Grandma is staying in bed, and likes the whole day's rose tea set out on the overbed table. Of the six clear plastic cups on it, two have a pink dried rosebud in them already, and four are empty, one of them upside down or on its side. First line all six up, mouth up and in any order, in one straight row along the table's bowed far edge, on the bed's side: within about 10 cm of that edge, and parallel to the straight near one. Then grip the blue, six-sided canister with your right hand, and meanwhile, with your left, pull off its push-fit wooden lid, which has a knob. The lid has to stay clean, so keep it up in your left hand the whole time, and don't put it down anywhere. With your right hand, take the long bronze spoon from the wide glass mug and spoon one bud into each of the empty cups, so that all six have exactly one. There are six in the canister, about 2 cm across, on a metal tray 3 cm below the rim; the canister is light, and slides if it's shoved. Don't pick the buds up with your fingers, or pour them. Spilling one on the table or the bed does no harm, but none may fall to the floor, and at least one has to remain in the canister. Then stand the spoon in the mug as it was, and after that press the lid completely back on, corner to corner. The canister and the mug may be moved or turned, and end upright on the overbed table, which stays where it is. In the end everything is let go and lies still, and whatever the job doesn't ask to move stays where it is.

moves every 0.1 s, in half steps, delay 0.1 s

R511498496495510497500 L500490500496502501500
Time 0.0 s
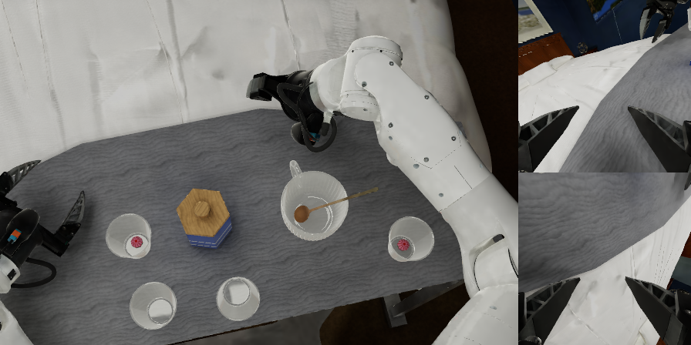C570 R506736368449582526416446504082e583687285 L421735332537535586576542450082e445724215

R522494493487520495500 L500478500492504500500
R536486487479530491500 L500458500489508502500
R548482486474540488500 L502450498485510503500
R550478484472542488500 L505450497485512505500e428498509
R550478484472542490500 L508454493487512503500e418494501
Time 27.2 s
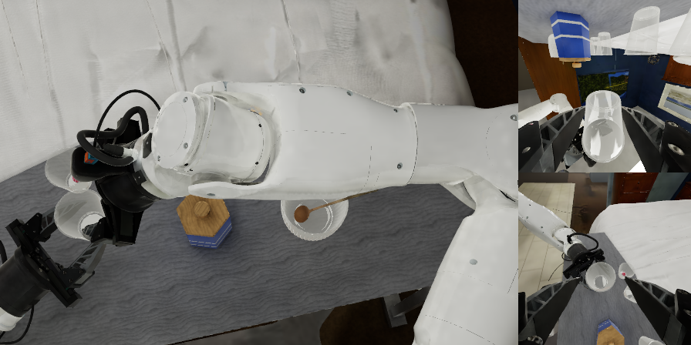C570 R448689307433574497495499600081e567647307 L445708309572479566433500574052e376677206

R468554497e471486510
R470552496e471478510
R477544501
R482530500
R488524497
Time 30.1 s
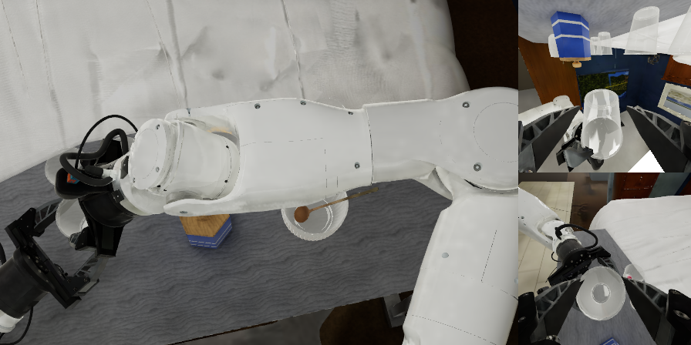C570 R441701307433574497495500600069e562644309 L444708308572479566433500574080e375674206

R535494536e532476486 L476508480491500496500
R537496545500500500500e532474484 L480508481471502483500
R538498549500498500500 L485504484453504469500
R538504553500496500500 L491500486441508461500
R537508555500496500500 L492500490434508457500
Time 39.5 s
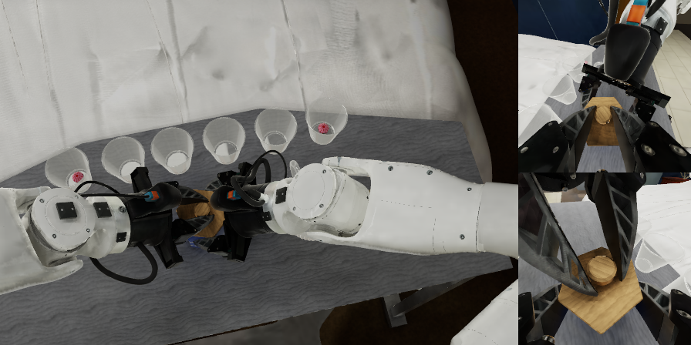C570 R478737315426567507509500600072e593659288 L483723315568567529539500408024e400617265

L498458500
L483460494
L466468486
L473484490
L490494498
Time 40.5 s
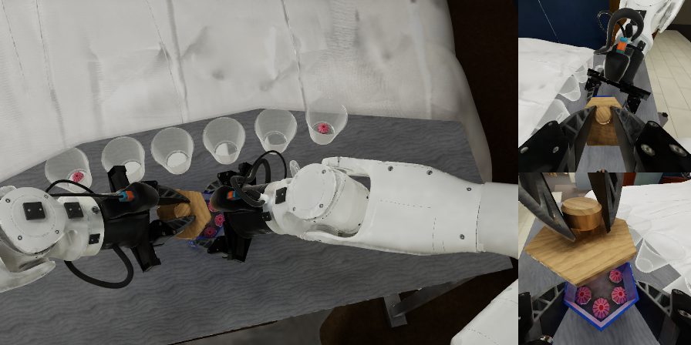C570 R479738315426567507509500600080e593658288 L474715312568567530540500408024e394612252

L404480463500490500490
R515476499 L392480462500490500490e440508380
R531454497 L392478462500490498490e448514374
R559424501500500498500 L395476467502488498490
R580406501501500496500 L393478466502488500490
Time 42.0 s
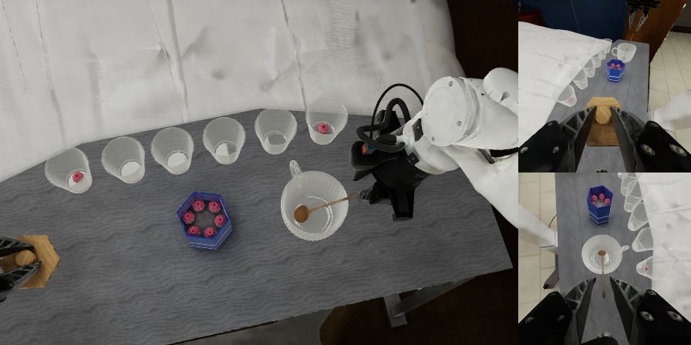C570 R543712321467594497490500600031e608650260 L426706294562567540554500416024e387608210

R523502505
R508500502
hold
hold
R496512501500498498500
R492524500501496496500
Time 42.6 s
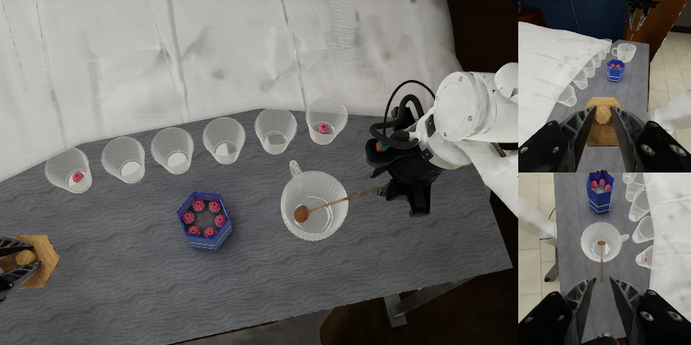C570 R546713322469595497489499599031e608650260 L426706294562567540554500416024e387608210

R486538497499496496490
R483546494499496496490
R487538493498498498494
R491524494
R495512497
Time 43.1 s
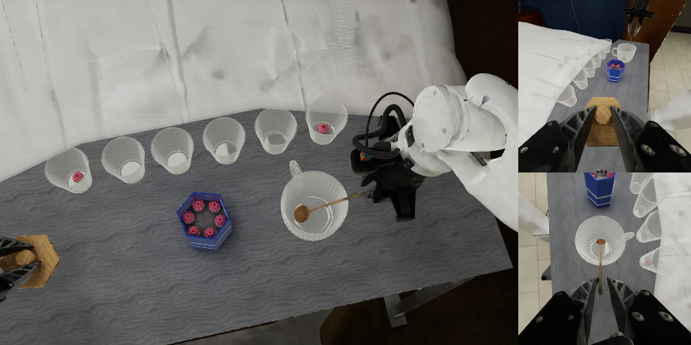C570 R543721322472596497487499599021e608650262 L426706294562567540554500416024e387608210

R497504495
hold
hold
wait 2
R498502498498498500480
R500502498500500500480
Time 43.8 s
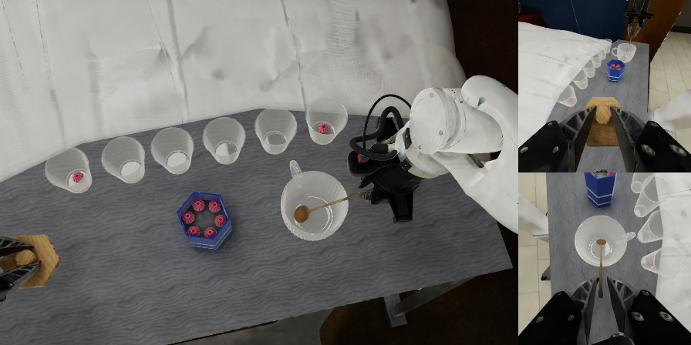C570 R543722321472596496487500599008e608650263 L426706294562567540554500416024e387608210

R500502500500500500492
R500500500500500500494
R500500500500500500494
R500500500500500500494
R500488500
R500476500
R499462504
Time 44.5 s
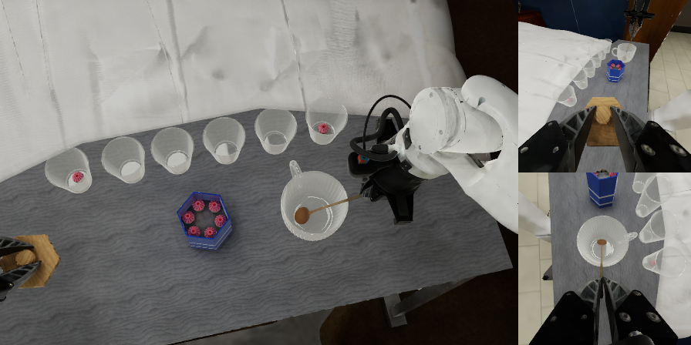C570 R543720321472596495487501599007e608650263 L426706294562567540554500416024e387608210

R499456504
R499470506
R501488506
R502496502
R502496502
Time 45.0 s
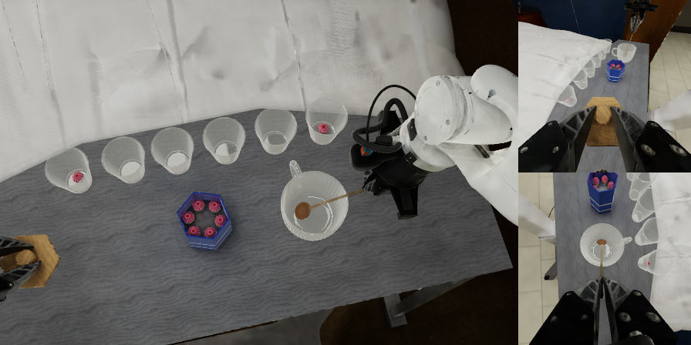C570 R543715321472596496487500599007e608650262 L426706294562567540554500416024e387608210

R499496504
R499496504
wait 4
R502478500499500506494
R506458501497500512494
R487448501499504516494
R464450496498506518494
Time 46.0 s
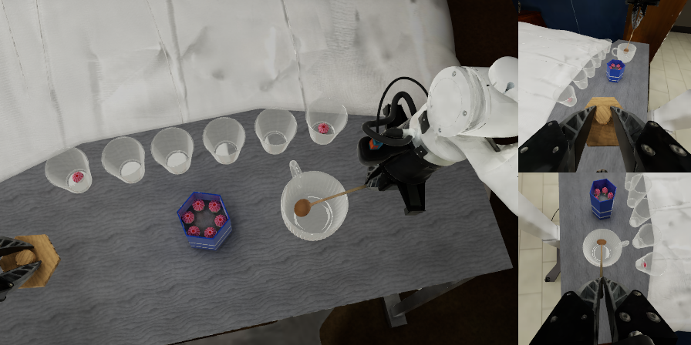C570 R542708321465594495488501599007e608650262 L426706294562567540554500416024e387608210

R429472487497506514494
R403496483498508508494
R393508477499504506494
R395512473497504505494
R425510478
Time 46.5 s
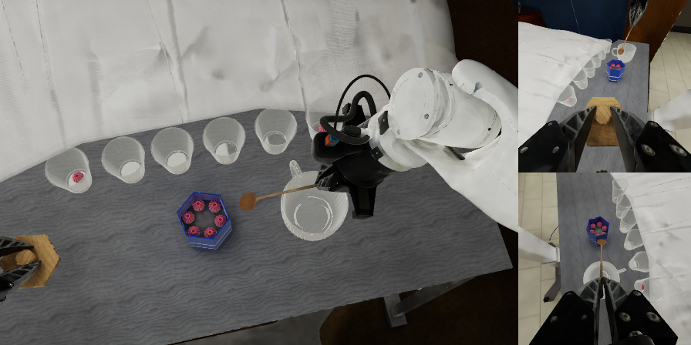C570 R519705318456590498496501600007e606648267 L426706294562567540554500416024e387608210

R450508483498500502494
R477504493
R493502494
hold
hold
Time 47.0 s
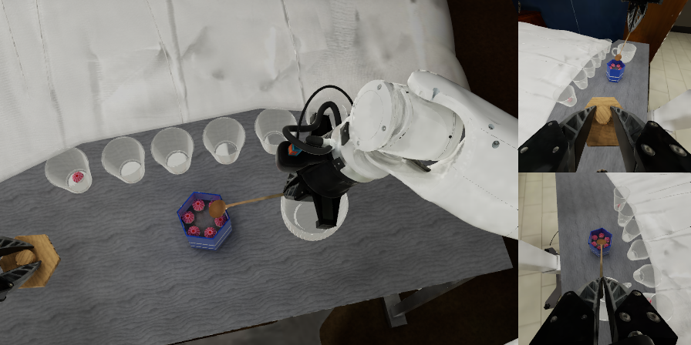C570 R513706316455589497496501600007e604648272 L426706294562567540554500416024e387608210

R493512496
R487522493
R484534490
R484542490498502502494
R484542490496502501494
R486540491494502501494
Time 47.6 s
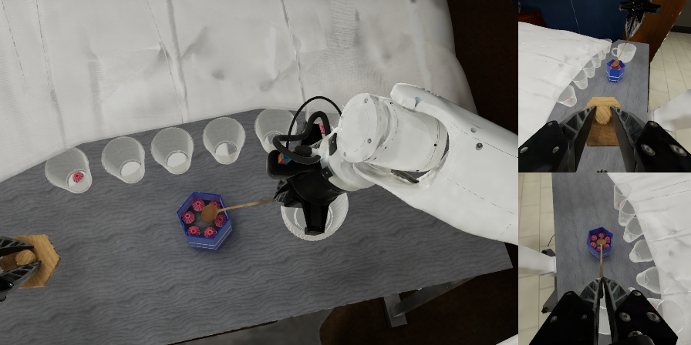C570 R509713315455589498498502600007e603648274 L426706294562567540554500416024e387608210

R484530497
R488522499497500503494
R488516499498500508494
R492516500498500510494
R494516501500500510494
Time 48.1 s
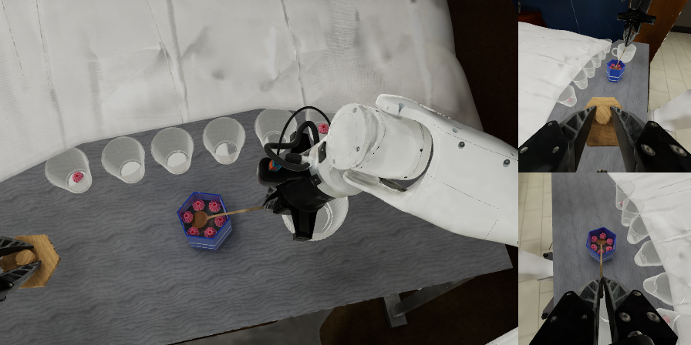C570 R505718315450587496497503600007e602650276 L426706294562567540554500416024e387608210

R494516501500502510494
R496514501498502510494
R498512500498500508494
R504510501500500510494
R510510502501500515494
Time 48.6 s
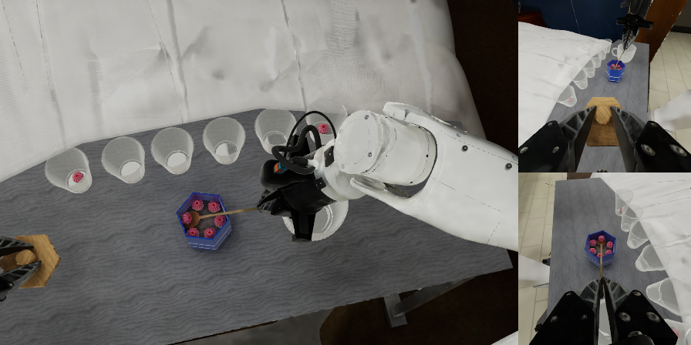C570 R503721315442581496496502600007e603651273 L426706294562567540554500416024e387608210

R516512501501500523494
R518512500502500527494
R520508500500502527494
R520500500499502524494
R518488500498502518494
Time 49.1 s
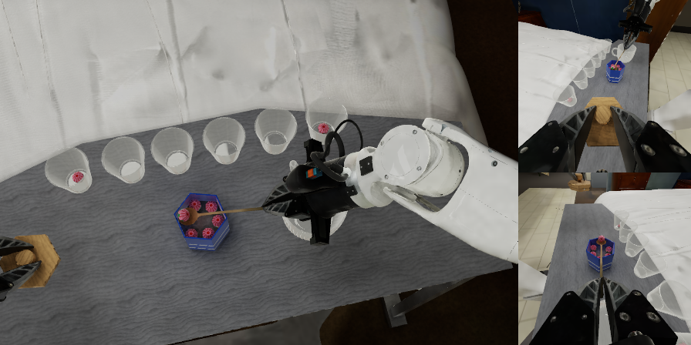C570 R506721315424565497495499600007e607652266 L426706294562567540554500416024e387608210

R516482501497502512494
R510488502
R505496503
hold
hold
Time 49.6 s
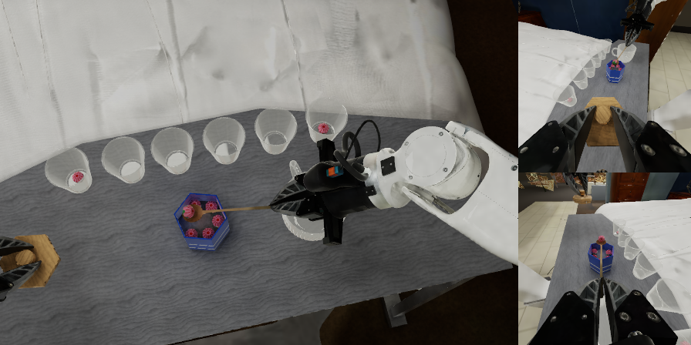C570 R508719315421561497496500600007e607652263 L426706294562567540554500416024e387608210

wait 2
R505496515
R509496526
R516492557
R524490577500500498494
R527492592
R525498593
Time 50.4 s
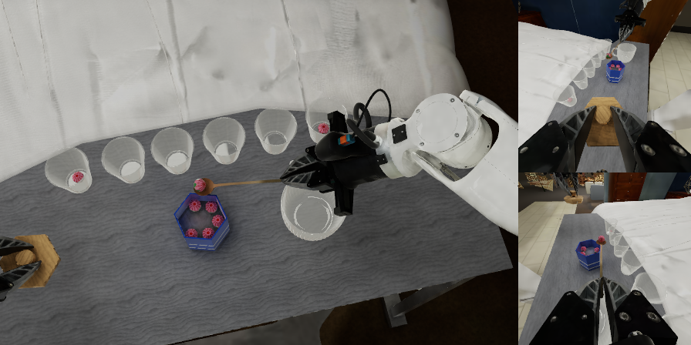C570 R513717330421562496496500600007e605652270 L426706294562567540554500416024e387608210

R525506593501502496494
R524510589501500494494
R509506563501500484494
R495504542502500474494
R482494519503498466494
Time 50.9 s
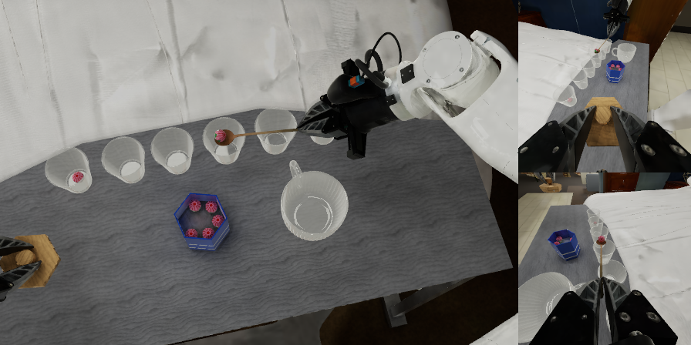C570 R518719348429571497497500600007e598651282 L426706294562567540554500416024e387608210

R478492507505498460494
R473488500514492466494
R477488501520486474494
R485490501525482481494
R487490501530480486494e503502495
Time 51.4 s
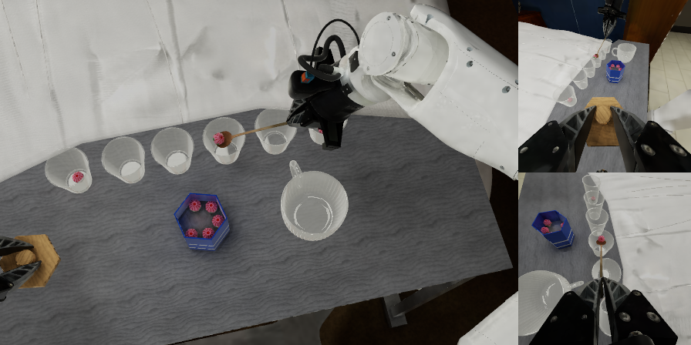C570 R514717349452587504489489599007e595648287 L426706294562567540554500416024e387608210

R492492500531478488494e509506488
R494496499533478489494
R496496501537474492494
R496494501540468494494
R500496502540466494494
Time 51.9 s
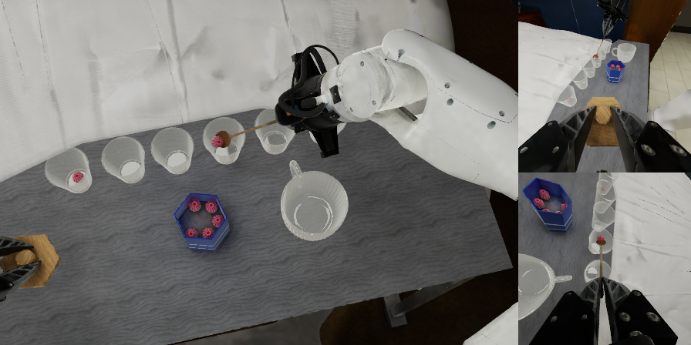C570 R512715350456587523464459584007e597648283 L426706294562567540554500416024e387608210

R500496500540466494494
R500498500531476497494
R500500498523482499494
R502502498513490499494
R502504498
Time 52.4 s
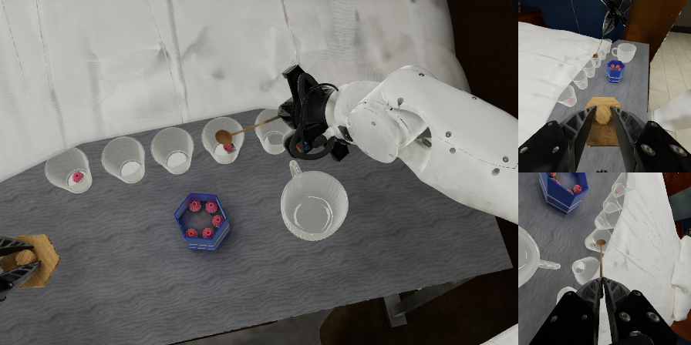C570 R512714351452580536447441561007e601649278 L426706294562567540554500416024e387608210

hold
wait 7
R507494497491506504494
R513488497482512508494
R524474503475520513494
R530466502468526517494
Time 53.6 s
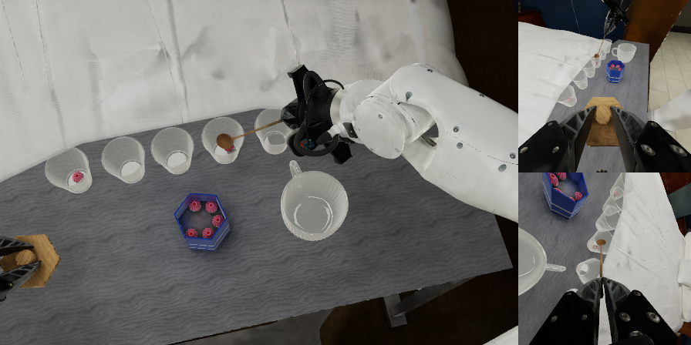C570 R514713349450582528455448572007e601648277 L426706294562567540554500416024e387608210

R528464502466524515494
R523468499465520511494
R499476487469500501494
R480482479473482494494
R462488469476470489494
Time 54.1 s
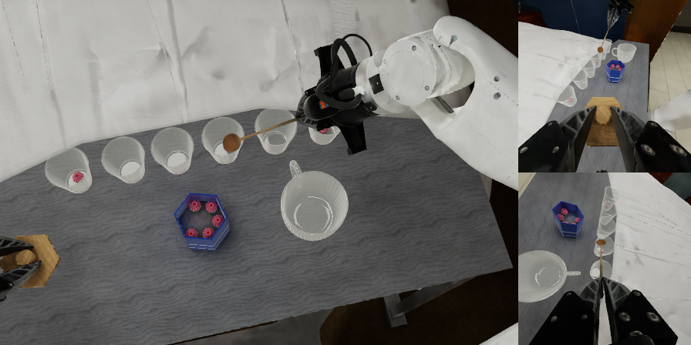C570 R517707345449586505462472588007e598646281 L426706294562567540554500416024e387608210

R452492465477462485494
R449494462477460485494
R450494465479462485494
R464496476484472490494
R474498486489482494494
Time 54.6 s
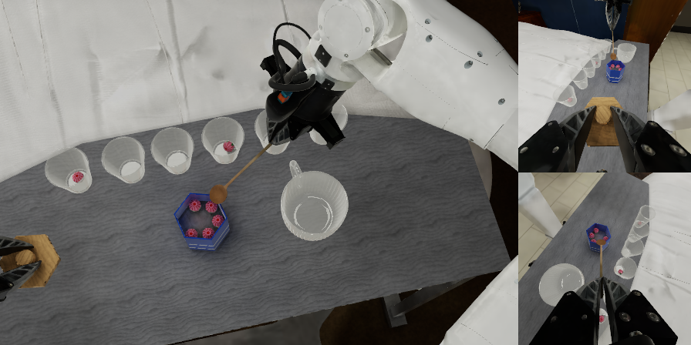C570 R506706336463589474434495575007e586643295 L426706294562567540554500416024e387608210

R489500494495494497494
R495500497e493490503
Re498490500
R500496502
R500496502
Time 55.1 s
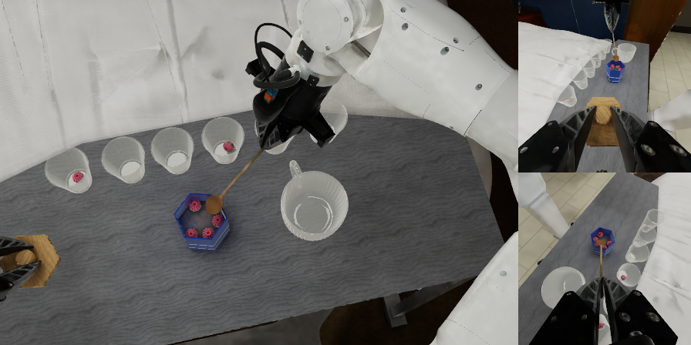C570 R505706335465589471432498573007e582642298 L426706294562567540554500416024e387608210

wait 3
R493508494
R484520488502498502494
R481536484503496505494
R481546484503494505494
R487546483503494505494e500504500
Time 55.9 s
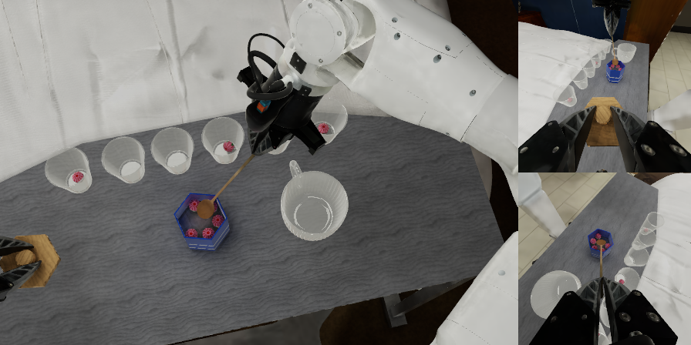C570 R501711333463588472431493572007e582643298 L426706294562567540554500416024e387608210

R489542483505494505494e502502498
R493528486501496504494
R495520487495498505494
R495518487490500506494
R496518489490502508494
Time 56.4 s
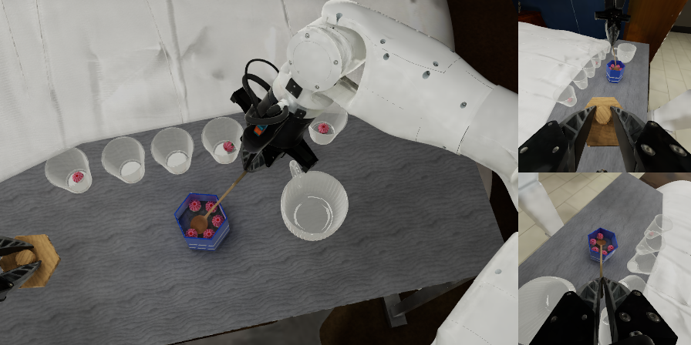C570 R498718330459586470429491570007e582645298 L426706294562567540554500416024e387608210

R498514491492502507494
R499512494493502505494
R503510497491504504494
R508510500489508506494
R513512499482510508494
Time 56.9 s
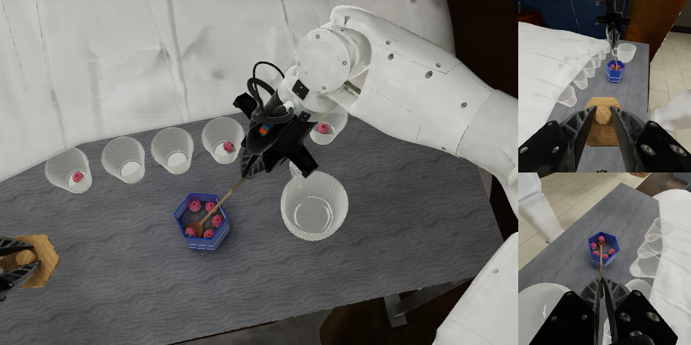C570 R498720328453581465431492572007e583648298 L426706294562567540554500416024e387608210

R516514500477512511494
R516512500479514514494
R517510498481514512494
R517500496483516513494
R518492494484516515494
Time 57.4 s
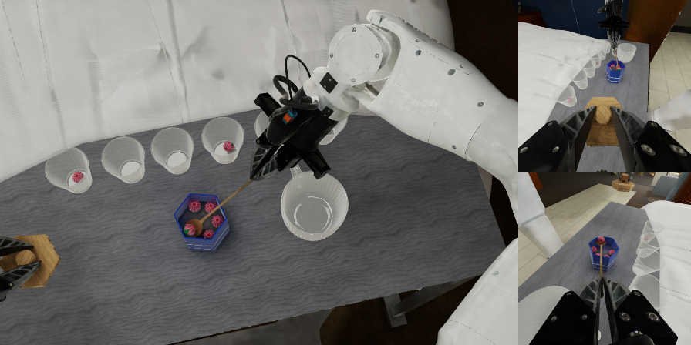C570 R501722327440567457441498581007e585651296 L426706294562567540554500416024e387608210

R517486498489512512494e520496482
R516482500492510507494e516490485
R510486502498506502494
R504496501
hold
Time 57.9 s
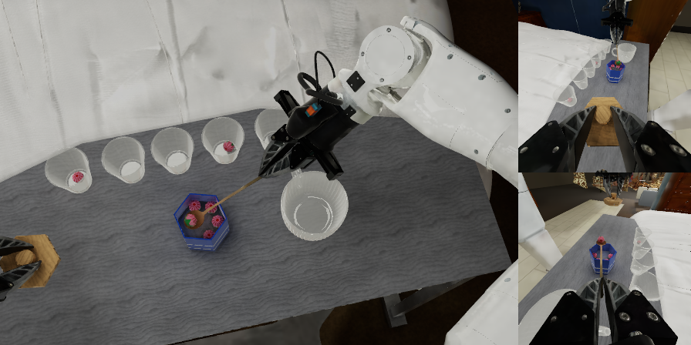C570 R504718327433561458447500585007e588651294 L426706294562567540554500416024e387608210

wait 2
R497500512500504500494
R493496523500506500494
R485492550500514500494
R476488571502522498494
R474496582502524498494
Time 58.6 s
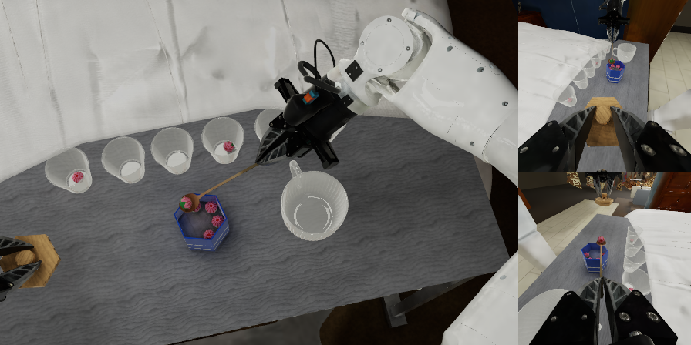C570 R502717336429562465456500590007e585651296 L426706294562567540554500416024e387608210

R473504584500524500494
R475510568504520493494
R475510550505514485494
R476500524510506473494
R478496506512502466494
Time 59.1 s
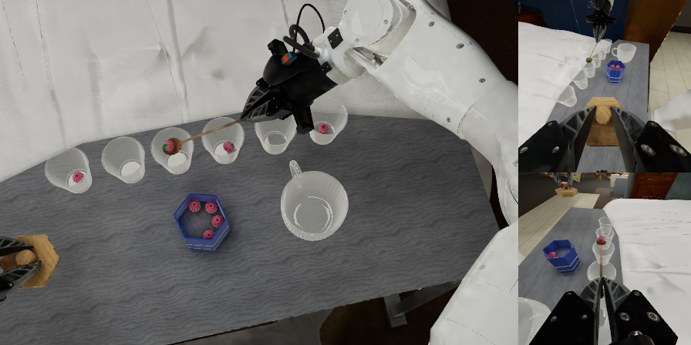C570 R497719352433571480471500596007e579649301 L426706294562567540554500416024e387608210

R477488495515496468494
R479488495519494469494
R482488496525488481494
R484488499529482490494
R492492498528484494494
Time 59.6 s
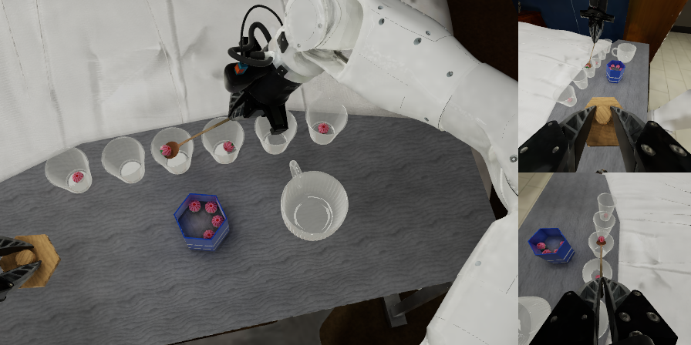C570 R492717351451587491464489593007e576642302 L426706294562567540554500416024e387608210

R494490499529482496494e517498489
R496490501531480497494e521502486
R492492500533476501494
R494494499536472504494
R498492502538470506494
